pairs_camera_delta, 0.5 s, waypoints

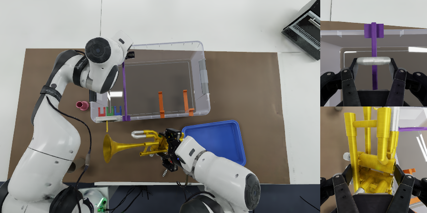R 1 146 595, -58 -10 81, 10 -99 -5, 77. L -187 -249 743, -5 -27 96, 100 -6 4, 59. Camera 891, 1 -13 -99

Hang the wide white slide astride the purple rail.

R: position x=+0 y=+0 z=+0 grip=-40 | L: position x=+1 y=-2 z=+18 rotation rx=+0.4 ry=+0.6 rz=-1.0 grip=-40
